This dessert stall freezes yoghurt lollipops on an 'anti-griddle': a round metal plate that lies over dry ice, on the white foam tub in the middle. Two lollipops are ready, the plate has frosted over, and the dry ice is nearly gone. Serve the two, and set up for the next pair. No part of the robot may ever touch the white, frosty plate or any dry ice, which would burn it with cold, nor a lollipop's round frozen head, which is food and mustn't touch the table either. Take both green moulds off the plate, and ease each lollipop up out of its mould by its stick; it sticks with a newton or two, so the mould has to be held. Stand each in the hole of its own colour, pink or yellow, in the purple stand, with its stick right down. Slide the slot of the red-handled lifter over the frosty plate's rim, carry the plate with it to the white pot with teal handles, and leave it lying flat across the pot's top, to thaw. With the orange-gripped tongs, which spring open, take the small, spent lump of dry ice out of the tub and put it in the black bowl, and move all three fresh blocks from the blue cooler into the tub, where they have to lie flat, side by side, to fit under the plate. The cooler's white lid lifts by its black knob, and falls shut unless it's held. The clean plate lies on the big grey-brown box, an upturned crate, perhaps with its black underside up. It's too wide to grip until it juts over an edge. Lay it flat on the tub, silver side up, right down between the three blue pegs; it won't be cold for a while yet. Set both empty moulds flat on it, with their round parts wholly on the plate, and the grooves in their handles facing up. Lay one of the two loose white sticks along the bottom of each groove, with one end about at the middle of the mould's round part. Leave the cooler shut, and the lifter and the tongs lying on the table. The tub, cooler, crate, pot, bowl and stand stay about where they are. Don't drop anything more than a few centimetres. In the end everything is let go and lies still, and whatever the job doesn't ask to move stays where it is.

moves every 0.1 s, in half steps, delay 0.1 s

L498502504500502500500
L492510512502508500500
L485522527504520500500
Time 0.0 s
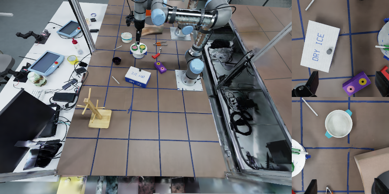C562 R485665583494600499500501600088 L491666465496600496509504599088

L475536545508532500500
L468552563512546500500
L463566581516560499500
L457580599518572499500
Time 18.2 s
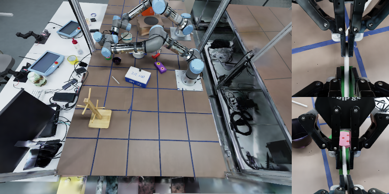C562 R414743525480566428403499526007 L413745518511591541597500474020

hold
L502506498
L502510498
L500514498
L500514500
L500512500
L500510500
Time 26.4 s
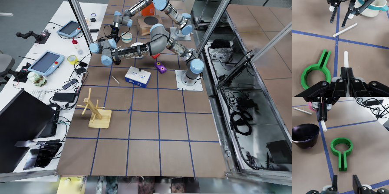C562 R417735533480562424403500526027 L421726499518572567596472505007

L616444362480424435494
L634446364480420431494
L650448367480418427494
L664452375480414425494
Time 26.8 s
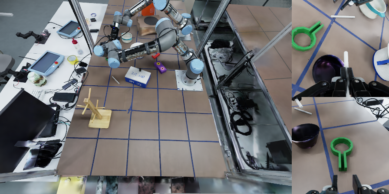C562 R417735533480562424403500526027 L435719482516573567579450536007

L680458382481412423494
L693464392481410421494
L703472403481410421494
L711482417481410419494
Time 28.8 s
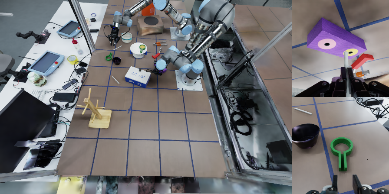C562 R417735533480562424403500526027 L545725465513571570405489528007

L547524520497480480494
L530516513500488488494
L516508507500492492494
L508504504
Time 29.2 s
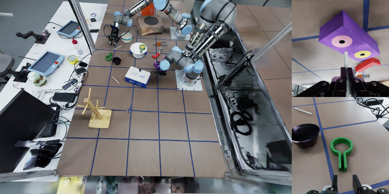C562 R417735533480562424403500526027 L551728468513570570402499519007

L504502500
hold
hold
hold
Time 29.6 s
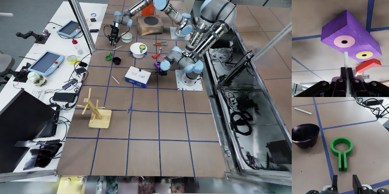C562 R417735533480562424403500526027 L552729468513570571402500518007

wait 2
L500506498
L500512498
L500512498
L500516496
L500516496498502500494
L502516496
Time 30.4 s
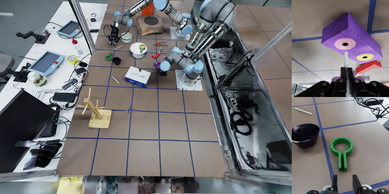C562 R417735533480562424403500526027 L552730468513570571402500517007

L502512498
L502508498
L500504500
hold
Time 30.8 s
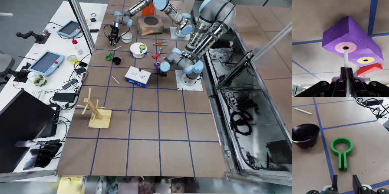C562 R417735533480562424403500526027 L552731467513570570402501518007

L500506500
L500508500
L500510500
L500512500
L500512500
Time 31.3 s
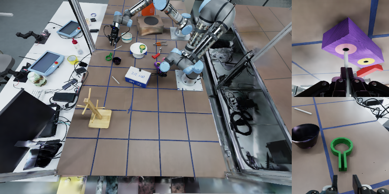C562 R417735533480562424403500526027 L552732467513570570402501518007

L500510500
L500510500
L500508502
L500508502
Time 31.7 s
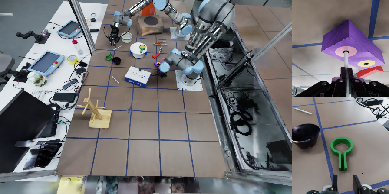C562 R417735533480562424403500526027 L552733467513570570402501518007

L500508502
L500508500
L500508500
L500508500
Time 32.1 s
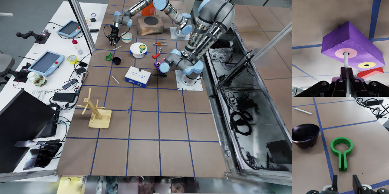C562 R417735533480562424403500526027 L552734467513570570402501518007

L500508500
L500508500
L500508500
L500508500
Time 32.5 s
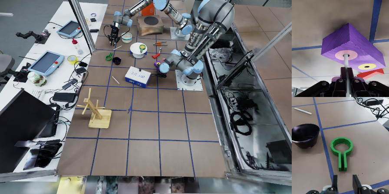C562 R417735533480562424403500526027 L552735467513570570402501518007

L498506500
hold
hold
hold
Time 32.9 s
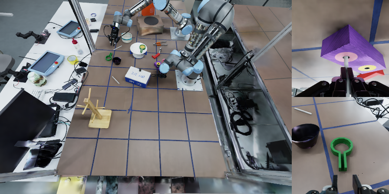C562 R417735533480562424403500526027 L552736467513570570402501518007

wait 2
L500506500
L500512500
L502518500
L500522500
L500518500
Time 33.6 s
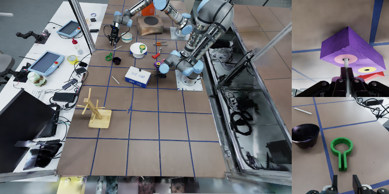C562 R417735533480562424403500526027 L552737467513570570402501518007

L500512500
L500508500500500500522
L500504500500500500522
L500502500500500500522
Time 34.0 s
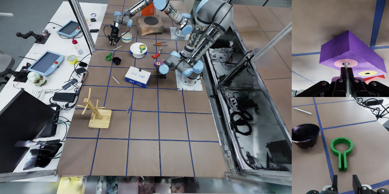C562 R417735533480562424403500526027 L552739467513570570402500518007

L502500500500500500522
L500500490500500500516
L497500482
L497500474
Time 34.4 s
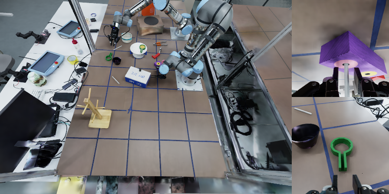C562 R417735533480562424403500526027 L552739467513570570402501518028

L495500470
L495498470
L495496472
L495494474
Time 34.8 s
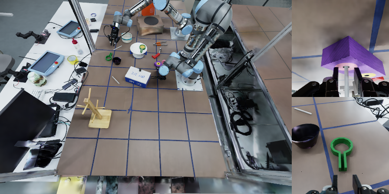C562 R417735533480562424403500526027 L552740464513570570402501518028

L495494476
L495492478
L495486478
L495478478
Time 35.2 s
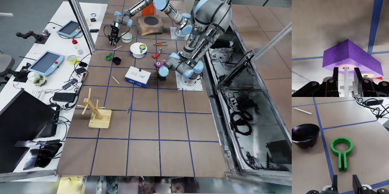C562 R417735533480562424403500526027 L551739461513570570402501518028

L495474478
L495468480
L495476484
L498482490
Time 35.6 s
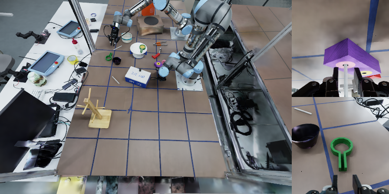C562 R417735533480562424403500526027 L551736459513570570402501518028

L498490492
L500494496
L500496496
L500498498
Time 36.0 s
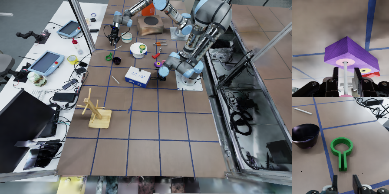C562 R417735533480562424403500526027 L551735458513570570402501518028

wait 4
L500500498498500498500
L498498496494504494500
L496498492488508488500
L492498488479514481500
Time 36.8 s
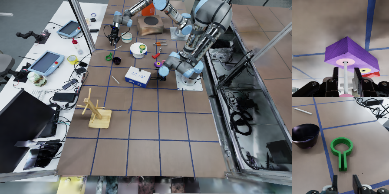C562 R417735533480562424403500526027 L551734458514571569402501519028

L483496483469518475500
L471494481457522469500
L453490481445526468500
L433486484435526470500
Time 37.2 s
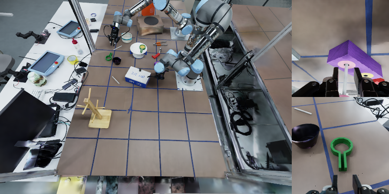C562 R417735533480562424403500526027 L549734456526576559404513525028

L412482495425526476500
L388476512417526485500
L367470534412524497500
L348464561410520509500
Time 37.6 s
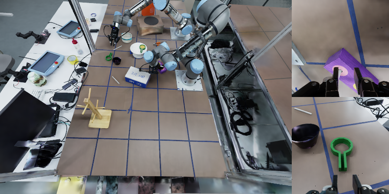C562 R417735533480562424403500526027 L540732454541586531410532529028

L337456593411518521500
L332450626415514533500
L335444655423512545500
L348440683432508552500
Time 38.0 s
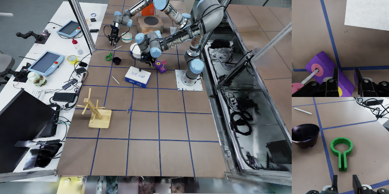C562 R417735533480562424403500526027 L521727463536593494410537523028

L364438700442508558500
L387438708454506560500
L411442705464504557500
L434446688474504553500
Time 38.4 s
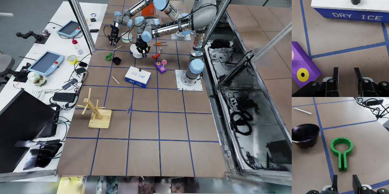C562 R417735533480562424403500526027 L504719485514594468404521518028

L455456660481502545500
L472468621489502532500
L485480579493502522500
L491490546496500512500
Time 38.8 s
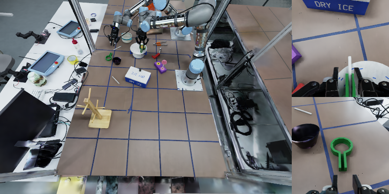C562 R417735533480562424403500526027 L497714505496591459402504518028

L497496524498500506500
L498500512
L498502506
hold
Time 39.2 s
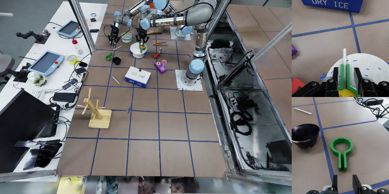C562 R417735533480562424403500526027 L496712509492591458402500519028

hold
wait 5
L502510500500500500510
L502522502500500500510
L502534502500500500510
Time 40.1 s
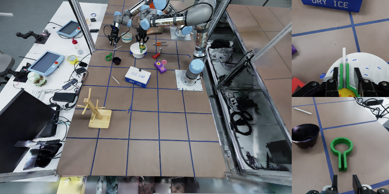C562 R417735533480562424403500526027 L496713509492591458402500519028

L504540502500500500510
L502544500
L502546496
L502548492
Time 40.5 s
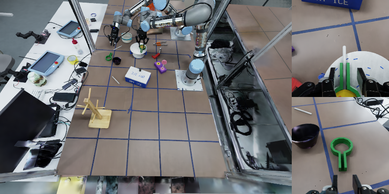C562 R417735533480562424403500526027 L496717509492591458402500519038

L500546490
L500542488
L500538490
L500534490
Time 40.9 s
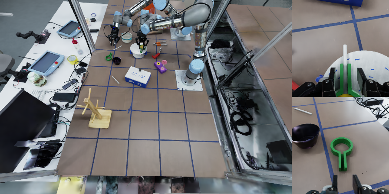C562 R417735533480562424403500526027 L496723509492591458402500518038

L500530492
L500522494
L500514494
L500508496500500500462
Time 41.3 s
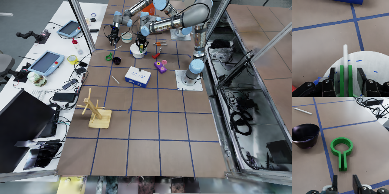C562 R417735533480562424403500526027 L496726508492591459402500518038

L502504498500500500462
L502502498500500500462
hold
L502500498500500500472
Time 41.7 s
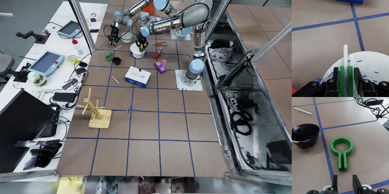C562 R417735533480562424403500526027 L496727508492591459402500518024

L500500498500500500480
L500488498500500500481
L500476498500500498481
L500464500
L500454502
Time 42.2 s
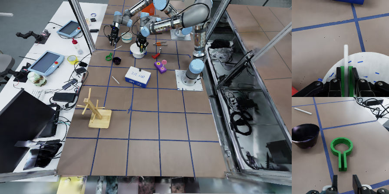C562 R417735533480562424403500526027 L496726507492591458402500518020

L500448502
L500446502
L498446502
L498452502
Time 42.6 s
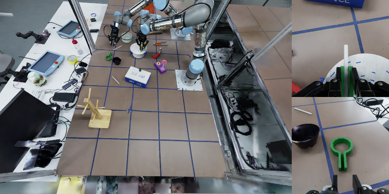C562 R417735533480562424403500526027 L496721507493591458402501518020

L498464502
L498476500
L500484500
L500490500
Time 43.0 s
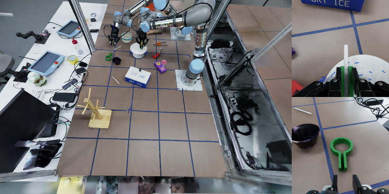C562 R417735533480562424403500526027 L496717507493591458402501518020

L500492500
L498494502
L498496502
hold
